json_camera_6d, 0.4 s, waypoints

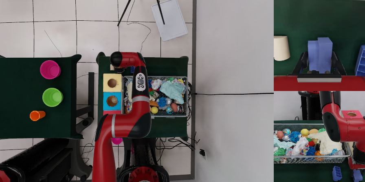R -124 -195 1002, -2 0 100, 100 -2 2, 38. Camera 1036, 2 -1 -100
{"arm": {"position": [-0.124, -0.195, 1.002], "rotation": [-0.024, -1.000, -0.003, 1.000, -0.024, 0.016], "gripper": 0.038}}

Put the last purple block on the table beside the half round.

{"arm": {"position": [-0.122, -0.195, 1.011], "rotation": [-0.016, -1.000, -0.001, 1.000, -0.016, 0.017], "gripper": 0.046}}
